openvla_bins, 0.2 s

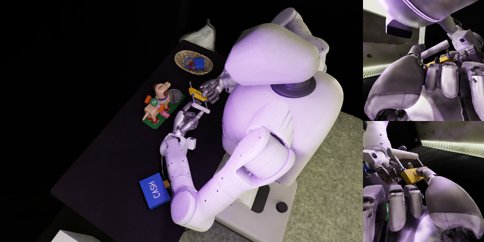R 86 -110 998, -39 52 -76, 61 -47 -64, 11, tips -42 -85 195, -43 -104 196, -25 -77 96, -5 -81 91, 14 -87 80. L 81 -51 963, 81 -47 -36, -8 -69 72, 44, tips -46 69 199, -45 122 198, -22 72 103, -2 75 100, 16 82 87. Camera 1045, 0 -51 -86

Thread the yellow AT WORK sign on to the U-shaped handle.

126 131 127 125 125 127 0 128 128 128 128 128 128 128 128 128 128 128 128 128 128 128 114 135 132 127 128 129 129 128 128 128 128 128 128 128 128 128 128 128 128 128 128 128
